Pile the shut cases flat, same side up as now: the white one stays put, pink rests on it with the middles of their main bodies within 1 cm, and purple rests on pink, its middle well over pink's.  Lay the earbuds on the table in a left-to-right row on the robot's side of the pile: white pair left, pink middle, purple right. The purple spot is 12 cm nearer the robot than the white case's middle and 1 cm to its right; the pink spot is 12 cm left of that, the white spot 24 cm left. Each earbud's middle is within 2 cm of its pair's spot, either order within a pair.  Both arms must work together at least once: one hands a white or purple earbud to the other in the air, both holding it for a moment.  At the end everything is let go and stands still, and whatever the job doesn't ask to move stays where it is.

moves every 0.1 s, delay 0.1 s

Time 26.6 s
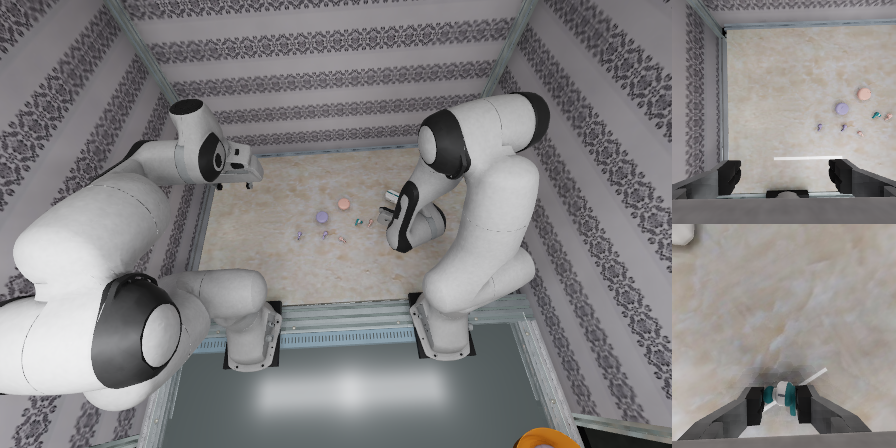C560 R553742377501600500587499451025e561590348 L417666381499600502600501501078e422582265

R462473506501504501500
R456482508500504500500
R454488511500504499500
R452492514499504499500
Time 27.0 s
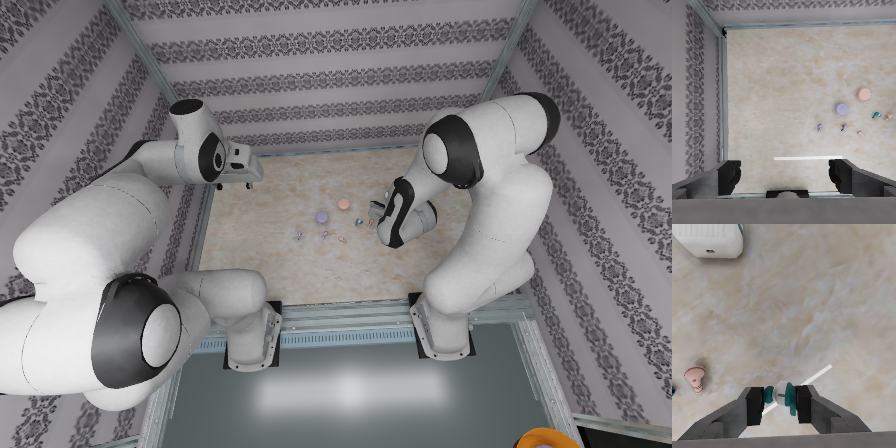C560 R542737379500600500585501448025e560586341 L417666381499600502600501501078e422582265

R464493511499503499500
R465496512499503500500
R464498513499504500500
R459499515499504500500
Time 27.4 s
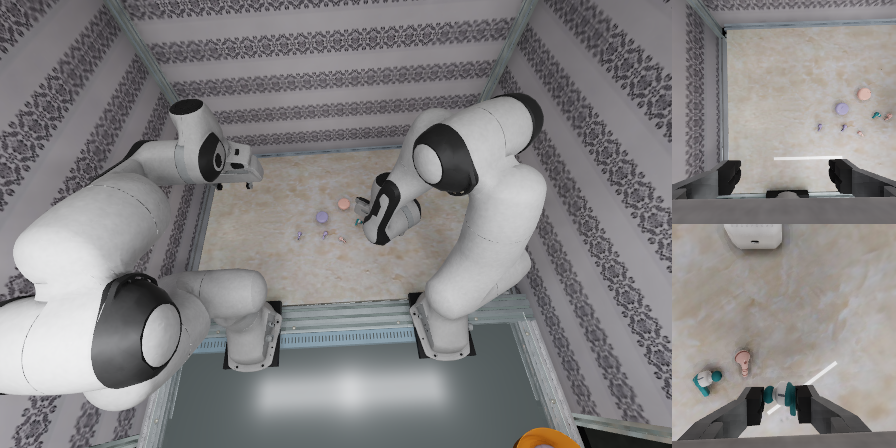C560 R530736382500600501583501445025e554586340 L417666381499600502600501501078e422582265

R465499512499503499500
R462499512499503499500
R461498513499504499500
R458497516499505499500
